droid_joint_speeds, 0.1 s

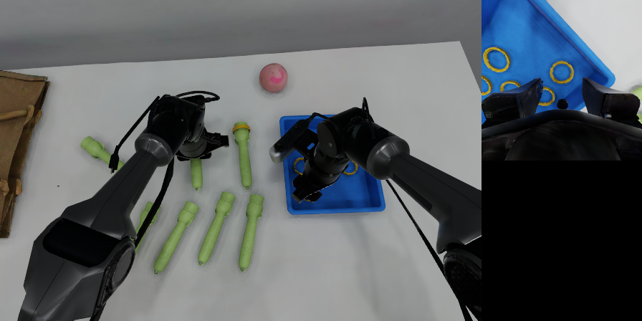R joints 15 129 -87 1 54 -21, 391 -151 63, 1 0 -100, -65 76 0, 53. L joints -26 154 -128 5 62 -29, 494 85 18, 15 0 -99, -3 100 0, 17. Camera 166 18 747, 38 -4 -92, -8 -100 0

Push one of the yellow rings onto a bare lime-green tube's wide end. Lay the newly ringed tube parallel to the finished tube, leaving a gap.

[0.00, 0.00, 0.00, 0.01, 0.00, -0.01, 0.48, 0.00, 0.00, 0.01, 0.00, -0.02, 0.00, 0.71]
